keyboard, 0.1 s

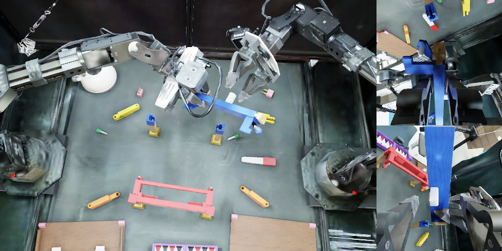R 116 595 302, -65 33 -69, -55 -83 11, 57. L 52 634 298, 70 67 -24, 48 -21 85, 14. Camera 924, 1 94 35, 100 -1 0

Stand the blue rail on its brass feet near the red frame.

R> a4 f2 s4 L> x14
